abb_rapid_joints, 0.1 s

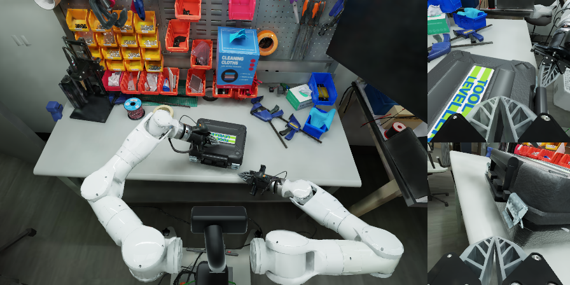R joints -53 -1 24 -117 51 -12 24, 390 -124 26, 45 81 -39, 89 -41 19, 0. L joints 11 -44 -17 -83 -51 27 -59, 497 -5 135, 7 -82 -57, -100 -7 -1, 0. Camera -119 22 1061, 56 -1 -83, 1 -100 2
T_ROB_R: MoveAbsJ [-53.4,-1.3,24.0,-117.1,51.2,-12.0,24.2], vmax, fine, tool0;
T_ROB_R: g_MoveTo 0.0;
T_ROB_L: MoveAbsJ [11.4,-44.3,-17.5,-82.7,-50.9,26.7,-59.1], vmax, fine, tool0;
T_ROB_L: g_MoveTo 0.0;

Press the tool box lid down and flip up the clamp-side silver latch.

T_ROB_R: MoveAbsJ [-51.8,-8.2,25.2,-113.8,49.9,-8.0,24.2], vmax, fine, tool0;
T_ROB_L: MoveAbsJ [13.4,-43.7,-16.8,-82.7,-50.5,25.0,-58.3], vmax, fine, tool0;
